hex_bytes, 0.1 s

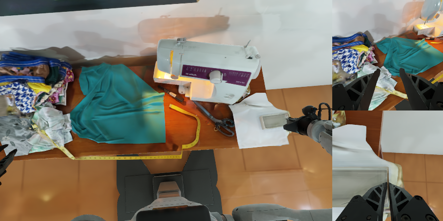R 525 858 176, -4 91 41, 99 -1 13, 4. L -507 664 38, 36 58 73, 90 -1 -43, 40. Camera 929, 0 97 24, 100 0 0

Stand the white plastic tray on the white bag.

800800808800800800FFF7F88037FE80080080083E
